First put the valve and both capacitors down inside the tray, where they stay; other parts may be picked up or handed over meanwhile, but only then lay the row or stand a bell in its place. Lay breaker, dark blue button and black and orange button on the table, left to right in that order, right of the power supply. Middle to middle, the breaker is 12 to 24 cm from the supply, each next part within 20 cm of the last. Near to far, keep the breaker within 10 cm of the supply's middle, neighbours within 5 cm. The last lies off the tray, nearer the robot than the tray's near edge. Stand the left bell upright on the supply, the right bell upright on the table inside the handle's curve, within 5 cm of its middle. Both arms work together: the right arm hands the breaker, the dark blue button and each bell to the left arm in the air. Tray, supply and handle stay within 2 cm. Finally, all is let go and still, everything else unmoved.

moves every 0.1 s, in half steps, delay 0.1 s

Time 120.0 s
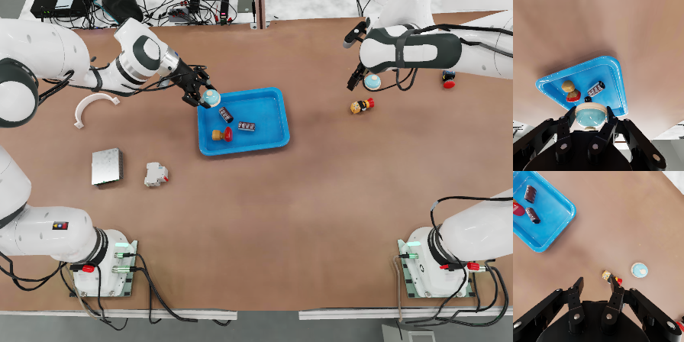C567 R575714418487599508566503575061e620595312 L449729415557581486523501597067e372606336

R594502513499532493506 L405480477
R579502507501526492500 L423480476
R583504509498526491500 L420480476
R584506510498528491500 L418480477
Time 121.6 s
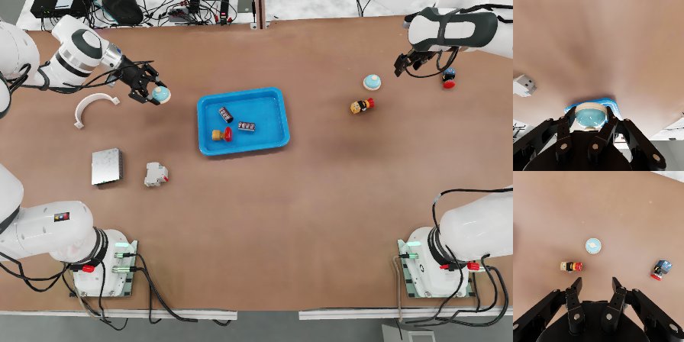C567 R620717431494599508593503536067e627597319 L404727419558581487521501598067e360603331

R590510526492532491500 L412480485500506497490
R573508522494526492500 L429480487500506497490
R577510524494526492500 L427480488502506496490
R580512524492526494500 L424480490502506496490
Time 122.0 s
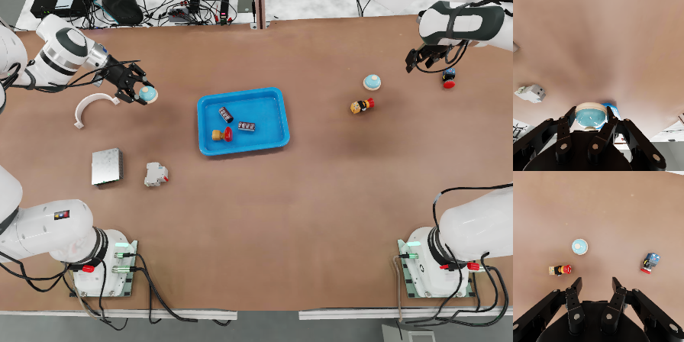C567 R631718435496600507597502525067e629599322 L392727420557581486522501598067e357603331

R590512526492530494500 L415482492502506496490
R573510522492524494500 L433484491501504494490
R575514524492526494500 L431486492501504494490
R576516525493528495500 L427488493501506494490
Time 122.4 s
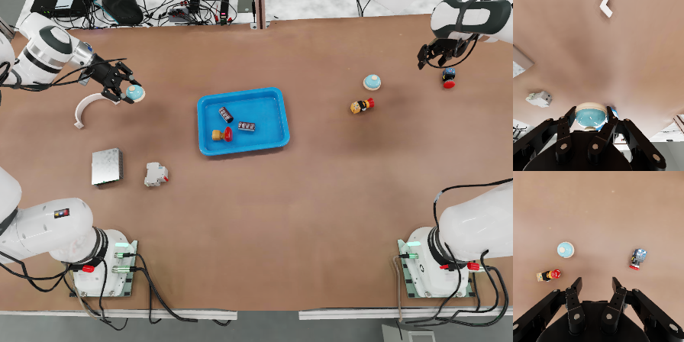C567 R642720438497600506599502515067e631601327 L380725420557581487521501598067e354603330

R586518527492530496500 L417490497501506494490
R568516522492524496500 L435494497501506494490
R566520523493524498500 L431498498499506493490
R566522526493526498500 L428500501499506493490
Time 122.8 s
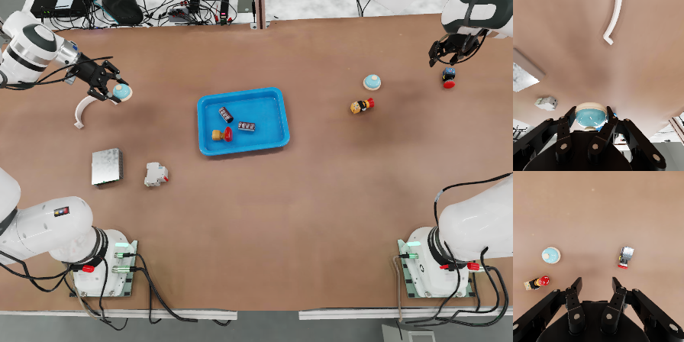C567 R654722442499600504600501505067e633604332 L369724421557581488521500598067e351603330

R571526526493528498500 L416502502499506493490
R555518522494522499500 L436500501499506493490
R551522520494522499500 L432504502499506493490
R548524520494520499500 L429508502501508494490
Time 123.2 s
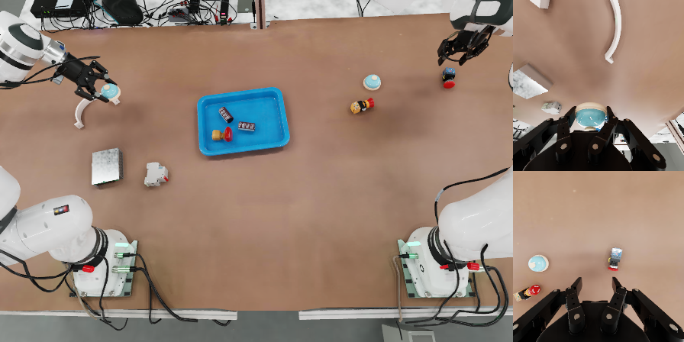C567 R663725445499600503600501496067e635608337 L358725422557581487521501598067e347606332

R554528520494522499500 L416510502501508494490
R540520516496518498500 L438506500501506494490
R538524515496518498500 L435512500501506492490
R536528515496518498500 L432520502501506492490
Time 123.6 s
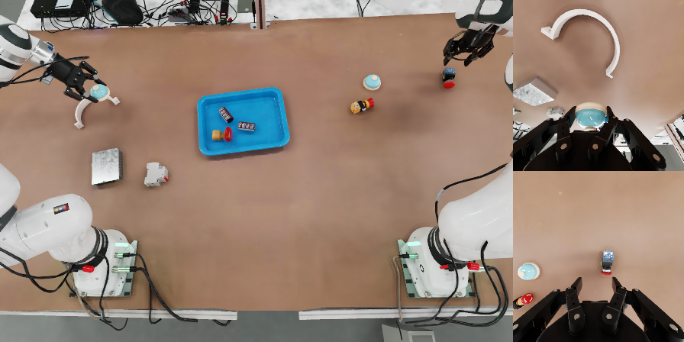C567 R670729447499600502599501490067e638612341 L347726423556582487521501598067e343609335

R534526513496518498500 L432522502501506492490
R533530511496518498500 L429532502501506492490
R530528511496516498500 L433538501502506493490
R522524510496514498500 L448534500501506494490
